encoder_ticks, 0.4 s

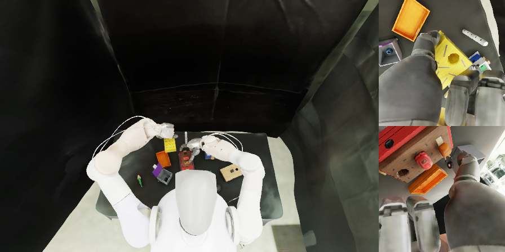R joints 90 -21 -28 64 -74 6 19, 481 31 94, -31 35 -88, -82 -56 7, 93, tips -62 -44 199, -60 -156 198, -22 -78 97, -3 -80 91, 16 -85 80. L joints 131 -37 -50 84 -122 -24 32, 544 153 268, 49 7 -87, 16 -99 1, 64, tips -52 62 198, -52 141 199, -25 78 97, -3 80 93, 15 86 83. Camera -113 10 1352, 56 0 -83, 0 -100 -1
3073,1813,1724,2778,1201,2113,2261,93,-62,-44,199,-60,-156,198,-22,-78,97,-3,-80,91,16,-85,80,3539,1633,1478,3002,658,1778,2410,64,-52,62,198,-52,141,199,-25,78,97,-3,80,93,15,86,83

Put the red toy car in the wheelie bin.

3053,1819,1744,2769,1220,2141,2257,95,-62,-45,199,-60,-156,198,-22,-78,97,-3,-80,91,16,-86,80,3539,1633,1478,3002,658,1778,2410,21,-52,62,198,-52,141,199,-25,78,97,-3,80,93,15,86,83
